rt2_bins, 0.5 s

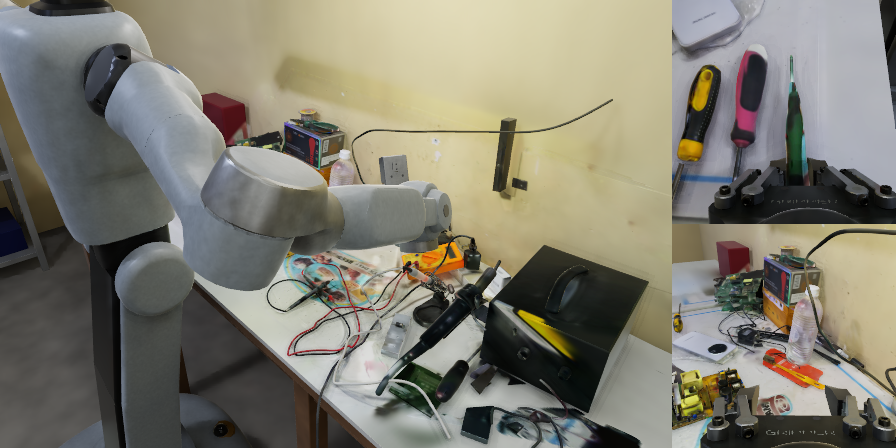R 396 -238 214, 39 83 -41, 91 -42 0, 60. L 205 430 33, 4 -43 -90, -100 -9 0, 20. Camera -217 -922 684, 54 68 -49, 78 -62 0

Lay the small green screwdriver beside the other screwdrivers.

0 128 128 128 128 128 128 105 127 131 123 128 128 128 161
